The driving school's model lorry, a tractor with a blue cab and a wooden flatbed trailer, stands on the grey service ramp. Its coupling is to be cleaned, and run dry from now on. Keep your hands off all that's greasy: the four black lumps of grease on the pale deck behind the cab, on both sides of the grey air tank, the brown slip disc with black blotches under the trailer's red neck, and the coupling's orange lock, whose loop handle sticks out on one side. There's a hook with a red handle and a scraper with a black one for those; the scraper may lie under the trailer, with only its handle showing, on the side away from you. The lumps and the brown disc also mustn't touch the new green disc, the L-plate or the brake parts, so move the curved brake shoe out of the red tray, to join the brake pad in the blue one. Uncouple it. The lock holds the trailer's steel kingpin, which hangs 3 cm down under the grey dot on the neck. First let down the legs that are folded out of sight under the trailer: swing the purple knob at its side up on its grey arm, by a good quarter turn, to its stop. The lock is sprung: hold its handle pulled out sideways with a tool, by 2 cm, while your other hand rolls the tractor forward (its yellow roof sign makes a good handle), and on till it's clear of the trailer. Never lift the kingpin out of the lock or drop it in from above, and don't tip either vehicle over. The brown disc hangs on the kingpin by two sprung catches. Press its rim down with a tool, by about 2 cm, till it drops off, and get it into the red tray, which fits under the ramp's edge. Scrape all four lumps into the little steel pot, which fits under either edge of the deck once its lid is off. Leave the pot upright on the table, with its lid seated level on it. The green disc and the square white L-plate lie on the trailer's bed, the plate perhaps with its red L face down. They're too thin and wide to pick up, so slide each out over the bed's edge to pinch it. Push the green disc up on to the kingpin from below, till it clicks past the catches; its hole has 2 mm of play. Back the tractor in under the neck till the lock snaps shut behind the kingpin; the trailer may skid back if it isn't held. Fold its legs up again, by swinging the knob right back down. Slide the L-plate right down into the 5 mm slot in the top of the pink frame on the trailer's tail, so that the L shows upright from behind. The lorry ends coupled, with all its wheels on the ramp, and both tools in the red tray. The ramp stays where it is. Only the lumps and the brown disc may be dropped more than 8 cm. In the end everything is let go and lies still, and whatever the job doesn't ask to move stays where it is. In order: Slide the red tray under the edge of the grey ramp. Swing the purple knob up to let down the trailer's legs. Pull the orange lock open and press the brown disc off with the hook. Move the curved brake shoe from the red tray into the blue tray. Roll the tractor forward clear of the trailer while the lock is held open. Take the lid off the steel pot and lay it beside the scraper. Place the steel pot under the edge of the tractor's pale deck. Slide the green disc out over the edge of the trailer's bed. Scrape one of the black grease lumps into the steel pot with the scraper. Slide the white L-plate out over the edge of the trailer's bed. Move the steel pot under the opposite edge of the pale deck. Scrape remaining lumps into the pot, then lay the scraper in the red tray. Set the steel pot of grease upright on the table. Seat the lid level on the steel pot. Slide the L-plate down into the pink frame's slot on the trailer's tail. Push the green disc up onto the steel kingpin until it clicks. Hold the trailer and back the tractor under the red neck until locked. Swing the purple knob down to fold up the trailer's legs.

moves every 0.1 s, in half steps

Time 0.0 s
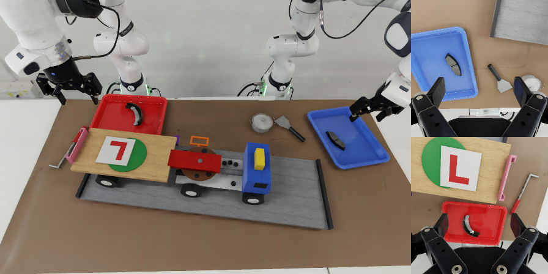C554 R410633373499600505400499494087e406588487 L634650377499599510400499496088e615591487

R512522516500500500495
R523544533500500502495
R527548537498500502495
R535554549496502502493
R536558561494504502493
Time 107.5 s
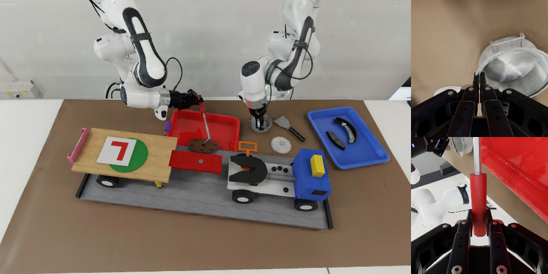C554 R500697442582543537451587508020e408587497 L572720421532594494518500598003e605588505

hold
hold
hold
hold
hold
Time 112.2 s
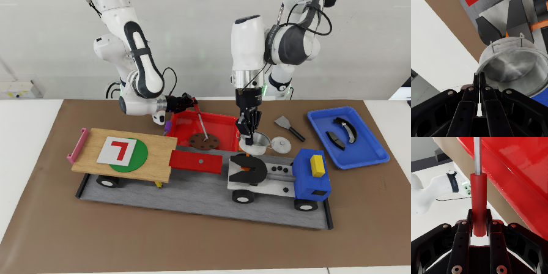C554 R493707449579541545452588503020e411588490 L537652351511582444560539570003e598593486

R483506530500488504490 L497480408500524490497
R483504534500488504490 L501484400502524490497
R483504530498490504490 L500484418504520492497
R483502530498490504490 L506496420508520492497
R485500532498490504490 L510506424512522490497
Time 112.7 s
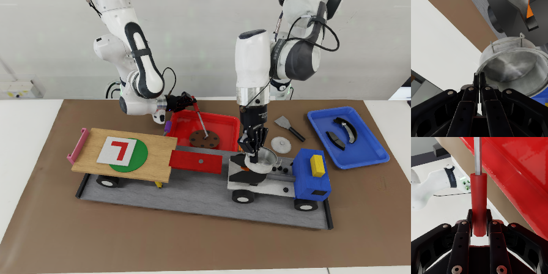C554 R492708453578541548452588502020e411588490 L540653336512583445570533564003e595598474

R485498536498488504490 L514514420514524490497
R485498530498490504490 L510508434512520494497
R487496524498492504490 L512518438514518496497
R489496520496492506490 L516528442516520496497
R489496518496492506490 L522536441518522495497
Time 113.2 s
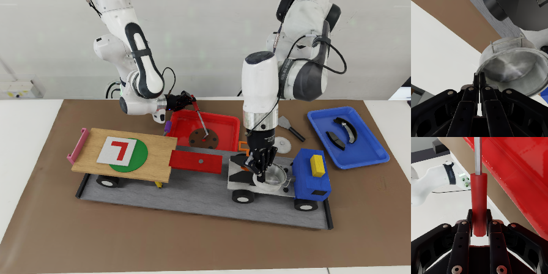C554 R491709455577540549453588501020e411588490 L545661325514586451577522560003e593607463

R489496518498494506490 L515524450516518496497
R491496518498494506490 L515530452516518498497
R491496518498494506490 L515536456516518498497
R491496518498494506490 L519546457518520499497
R491496518498494506490 L513532464516516500497
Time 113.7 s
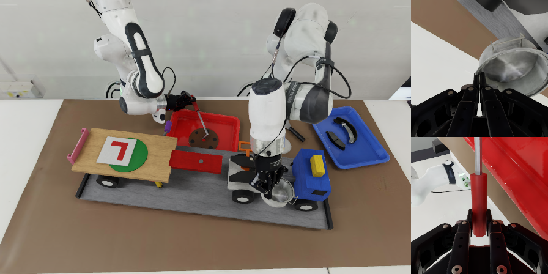C554 R491709455577541549453588501020e411588491 L552673317517590459582510557003e592616453

R491496518498494506490 L513538468514516502497
R492496514498494504490 L513544470514516502497
R496496508 L517554472516518502497
R498496502 L513538478514516504497
R502486498 L509544480512516504497
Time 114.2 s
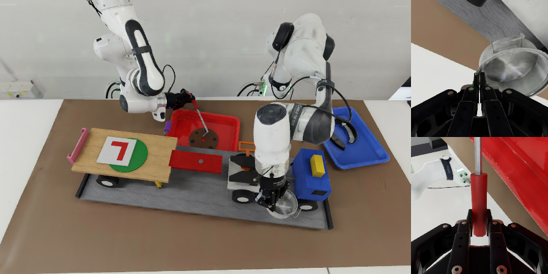C554 R490708457575542551452588498020e410587493 L557686313519592466585502553003e591625446

R504476496 L504550484510516504497
R504466496 L502554488510516504497
R504466496 L498540490508514506497
R506462494 L496532488504512508497
R506462494 L492522488502512508497
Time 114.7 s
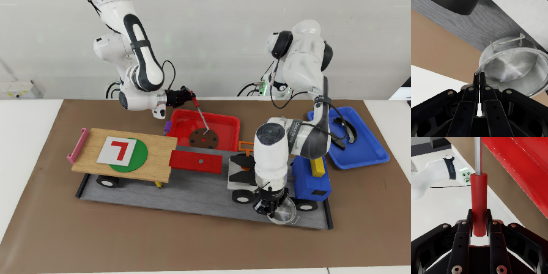C554 R491703457575542551452588497020e408587497 L559699312520594471586497551003e591630443

R506462496 L490518490500510508497
R506466496 L490514492500510508497
R504472494 L492508494500510508497
R504476494 L494502496498510508497
R504480494 L494500496498510508497
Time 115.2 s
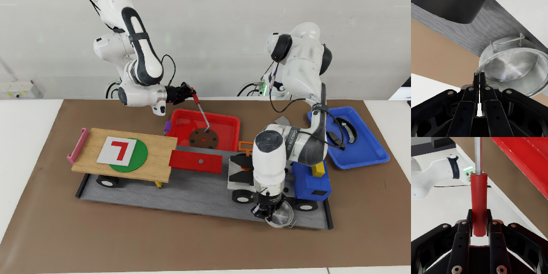C554 R491698457575542551452588497020e405586501 L559705311519594471587498550003e591633442

R504482494 L496498498500508508497
R504480494 L496498500500508506497
R504480494 L496500500500508506497
R504482492 L494496498498508506497
R504486492 L494492498498508506497
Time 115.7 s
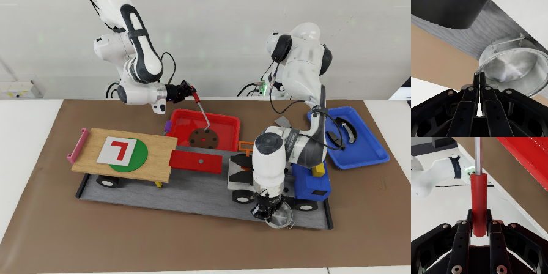C554 R491696457575542551452588497020e404586503 L559707312519594471587498549003e591633442

R504490492 L494492498498508506497
R504492492 L496492498498508506497
R502494492 L496492498498508506497
R502494492 L496492500498508506497
R502496494 L496492500498508506497
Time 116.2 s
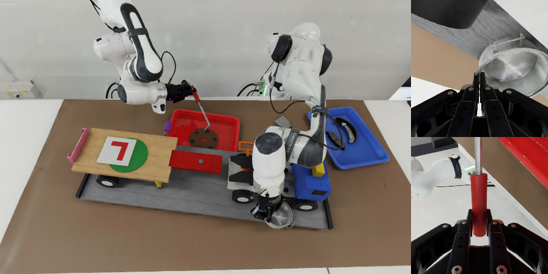C554 R492695456575543551452587498020e404586503 L559707311519594471587498549003e592633442

R502498494 L496492500500508506497
R502498496 L496492500500508506497
R502498496 L496492500500508506497
R502498496 L496492500500508506497
R502498494 L496492500500508506497
R502498494 L496492500500508506497
R502498496 L496492502500506506497
R502498496 L496494504500504506497
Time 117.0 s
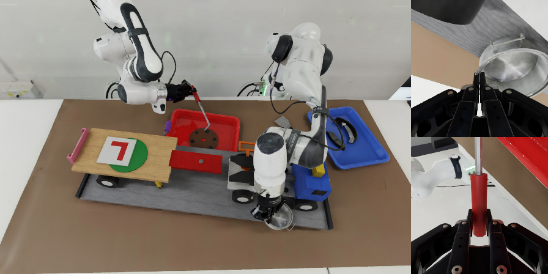C554 R492695456575543551451587498020e404586503 L559707310517594470588499547003e592633441

L498494508
R500500496 L498494510
R500500496 L498494510
R500500496 L498494510
R500500496 L498494510
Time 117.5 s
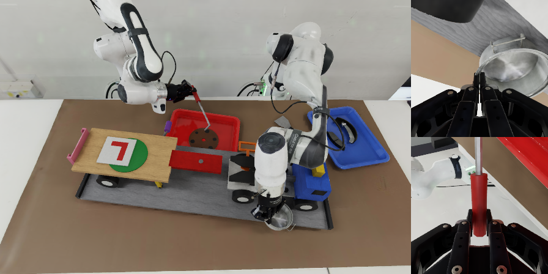C554 R492695456575543551451587498020e404586503 L559707310516594469588500547003e592633442

R500500496 L498494510
R502500496 L498494510
L496494510
L496494510
L498494508
L498492506
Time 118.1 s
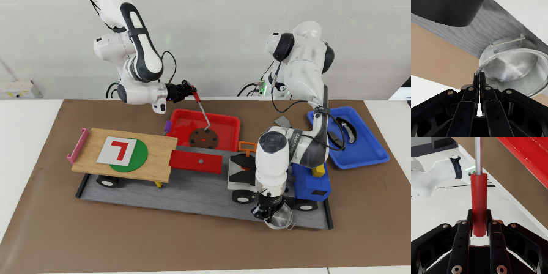C554 R492695456575543551451587498020e404586503 L559707311515594470589501547003e593632442

L498492504
L498492502
L498492502
L498492502
L498492502
L498492502
L498492502
L500492502
L500494502
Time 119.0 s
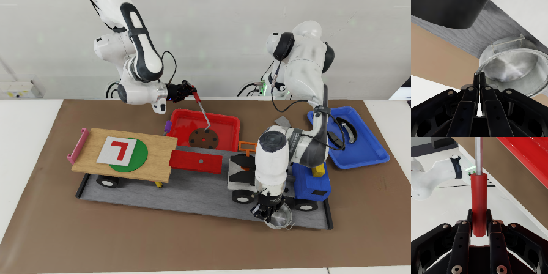C554 R492695456575543551451587498020e404586503 L558707311515594470589501546003e593631442

L502496502
hold
hold
hold
L502496500
L502496500
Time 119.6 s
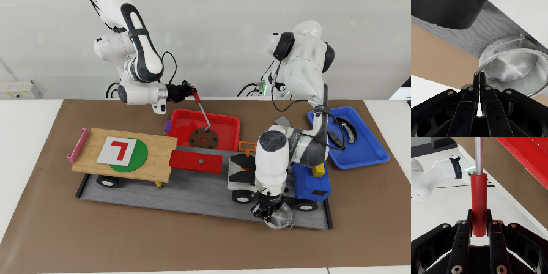C554 R492695456575543551451587499020e405586502 L558706311515594470589501546003e593631442

hold
hold
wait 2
R492508488492496508490 L506498510500496498497
R487516476484492514490 L509496520498492496497
R485524464475488523490 L513498528498488494497
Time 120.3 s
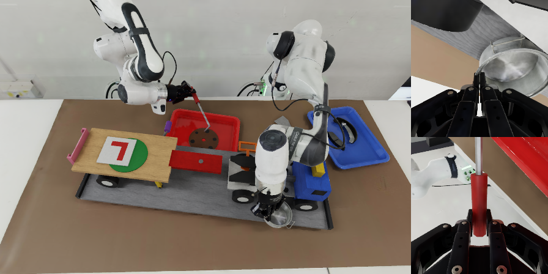C554 R491696455572545552449586495020e405586503 L558706312515594470589501546003e593630443

R485526458469484529490 L517498533496486494497
R487526460467482531490 L521498533496484496497
R489522462465482531490 L521500529494484496497
R489520462465482531490 L517500519494488496497
R489518464465482531490 L514500506492490496497
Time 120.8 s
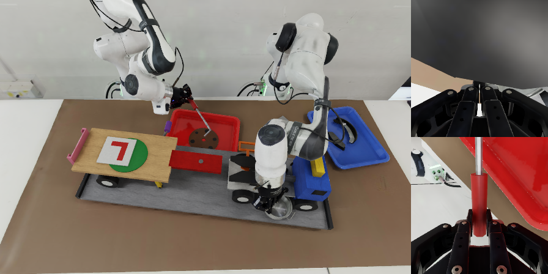C554 R487701448553570548435570469020e406586503 L560707319517595473586499552003e594624446

R489516464463482531490 L510500498492494496497
R489514466463482531490 L508500492492494496497
R487514466463484531490 L506500490492494496497
R487512468463484529490 L506498488492494496497
R487512466461486529490 L504498488492494496497
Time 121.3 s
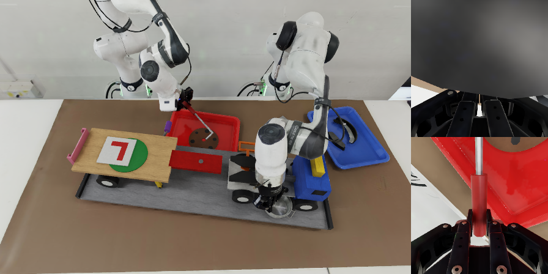C554 R484705441530588536429546447020e408586505 L561707320518595473585499552003e594623447

R485512466461486531490 L504498488492494496497
R485514468461486531490 L504498488492494496497
R485516468463486531490 L504498488492494496497
R485522468463488531490 L504498488492494496497
R485530468465488533490 L504498488492496496497
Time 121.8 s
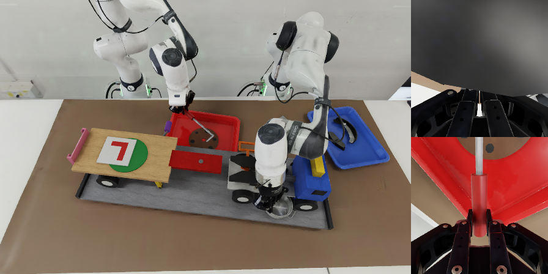C554 R480709436505599517429515432020e410586506 L561707319519594472584499554003e594623447

R491546474473492525490 L502498492494498498497
R499558482482494515490 L500500496
R500556488490498508490
R500554490494500504490
R500546492
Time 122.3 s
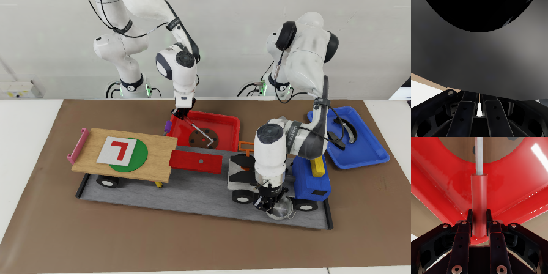C554 R479717433494599508431502428020e414587501 L561707318519594470584500554003e594623447

R502540494
R502532496
R502528498494500498490
R500524498494500498490
R500524498494500498490
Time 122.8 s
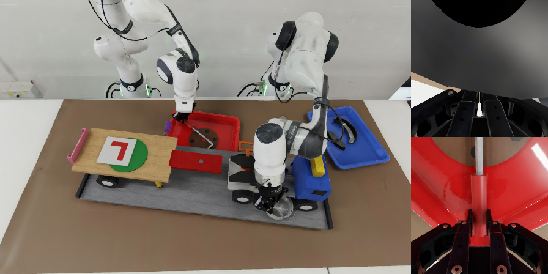C554 R479722433494599508431502428020e416587497 L561706318520593470584500554003e594623447

R500524498
R500524498
R500518500
R502514500
R502508498
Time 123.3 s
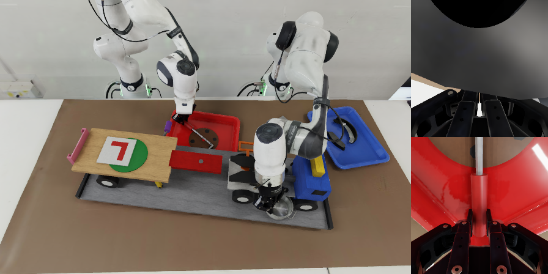C554 R479725433494599508431502428020e417588495 L561706318520593470584500554003e594623447

R500506498
R500506498
R500506498
R500506498
R500506498
R500504500
hold
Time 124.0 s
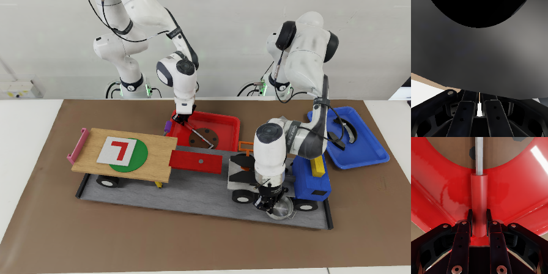C554 R479726433494600507431501428020e417588495 L561706318520593470584500554003e594623447

hold
hold
hold
L500500500500500500525
L500500500500500500525
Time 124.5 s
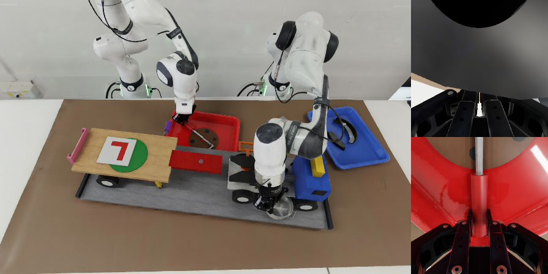C554 R479726433494600506431501428020e417588495 L561706318520593470584500554010e594623447

L500500500500500500524
L500500500500500500512
L498476504
L494450508
L492424514502496500500
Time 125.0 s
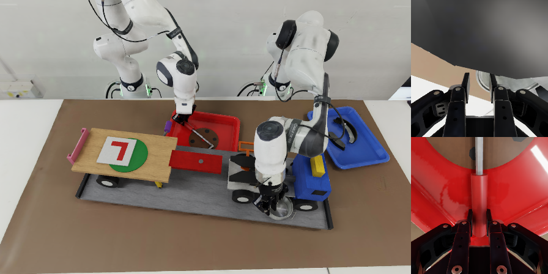C554 R479726433494600506431501428020e417588495 L561703318520593469584501554028e594621448

L491408522504494502500
L491426522504494504500
L491432534506482512500
L495440548509468518500
L493462544510472516500
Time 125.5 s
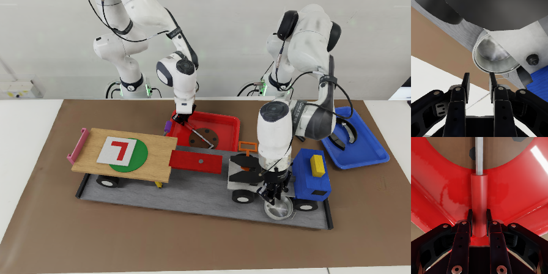C554 R479726433495600506431500428020e417588496 L562688322521593470578503562028e594615453

L496462556511468518505
L500462570511464522505
L498474562511472518500
L506470572511468518500
L512468582511462520500
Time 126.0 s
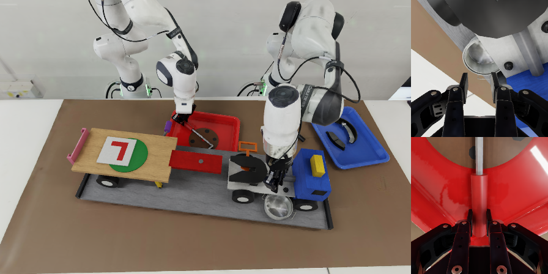C554 R479726433494600506431500428020e417588496 L563680331518596476563507578033e596609458

L515468594511454522500
L519466601513452522500
L521468605513452520500
L521472605513452520500
L521478603513450520505
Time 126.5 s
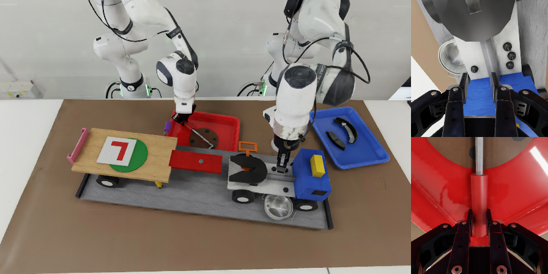C554 R479725433495600506431500428020e417588496 L568674346514598486534509594033e600601469

L521482601513450520505
L523486597513450518505
L521490593515450518500
L519492591516450516500
L519494589516452516500
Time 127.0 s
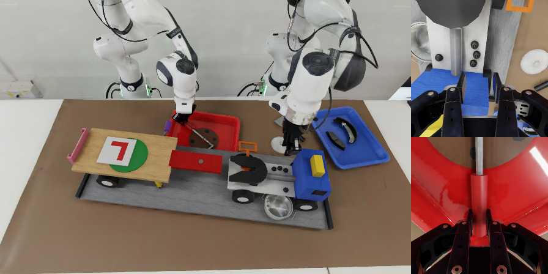C554 R479725433495600506431500428020e417588496 L574671362509599496500504600038e603595479

R500500500500502500515 L518496585516452516500
R500500500500502500515 L518498583516452516500
R500500500500500500515 L518500581516450514500
R500500500500500500508 L518502579516450514500
R500476500 L516504574516452512505
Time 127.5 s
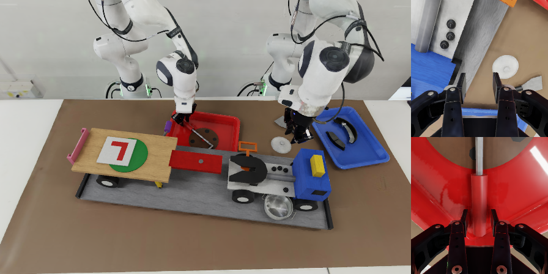C554 R479725433495600505430500428035e416587497 L581672375504600506466496594038e606591487

R500452500 L516506572518452513505
R500424498 L516508568518452513505
R502406496 L514510564518452513500
R504424498 L505506548512466510500
R496428494504500498500 L501504542512472510500
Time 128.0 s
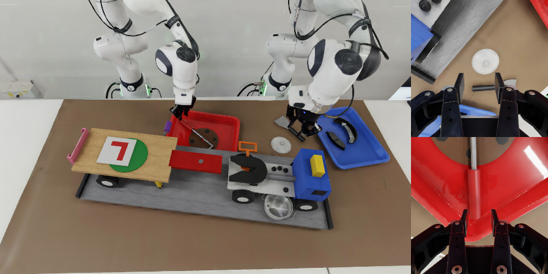C554 R478712431492600503430496429035e413587505 L587675385499599515440488579043e608590493

R486430490506500500500 L497502540512474510500
R480424483508500500500 L499504540512470510500
R486442484508498500500 L495500530510478510500
R479446473506502500500 L497502530510478510500
R469450463506504502500 L497502530512476508500
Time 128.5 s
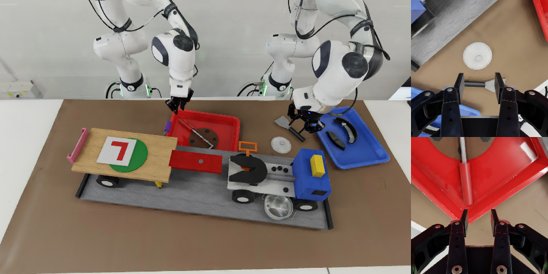C554 R474699429490599504427495431035e409587510 L590677391495598519427483567043e609589495

R457446451506508504500 L499504534512472508500
R463458455504506504500 L493500526510480508500
R461458449502508504505 L495502526510480510500
R458460443502510504505 L497504528512476508500
R450456435502514506505 L499506530512472508500
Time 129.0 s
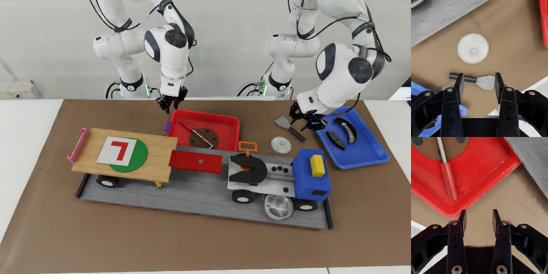C554 R467690421487599505423493437040e408587511 L594681395492597524417480553043e609589496

R462466445502512504500 L495502524510478508500
R464468441502514504500 L495504524510478508500
R464470435500516504500 L495504524512476508500
R458470423500520504500 L499508526514472508500
R470480435502516504500 L495504520510480508500
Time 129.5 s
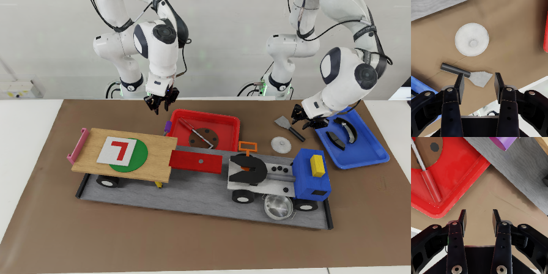C554 R458682412485599503417489446040e408586510 L597684399488595529410478537043e610589496

R470486427504516502500 L495506520512478508505
R470488421504518502500 L495508520512476508505
R467486409502522502500 L497510520514472508505
R474492423504516502500 L494506514510480508500
R474494419504518500500 L496508514512478508500
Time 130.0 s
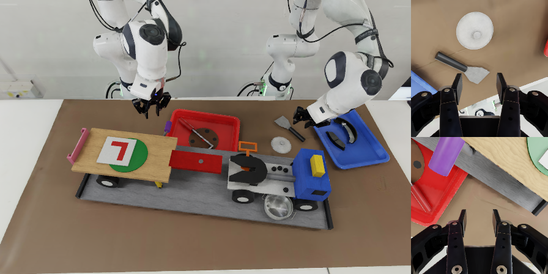C554 R452676400485599503411488456040e409586504 L601688403484593533405477521048e611589496

R475494413502518500500 L496512512514476506500
R469490403502522500500 L500516514516472506500
R476496419502516500500 L494512508512480508500
R474498415504516498505 L496516504514478508500
R475500409502518498505 L496520502516476506500
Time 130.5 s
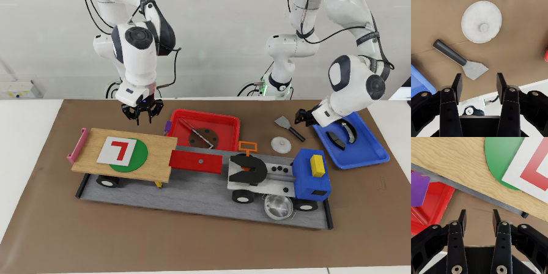C554 R446672388486599502406487467042e410587497 L604691408481591537403478504048e612589496

R471498399502522496505 L500526502518474507500
R476504415502516498500 L494522498514480506500
R477506411502516496500 L496524498516480506500
R477508407502518496500 L496524498516476506500
R473504397502522494500 L500526498518472507500
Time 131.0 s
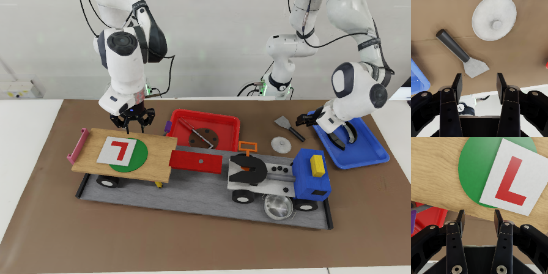C554 R441669375489599501403489479045e411588488 L608696410477588541403481487048e613590493

R479508413502516496500 L496520494514480506500
R479512407502518494500 L498522494516480506500
R481516403502520492500 L498524494518478507500
R477516393502522490500 L500528496520474505500
R483518411504516492500 L496522492516478506500
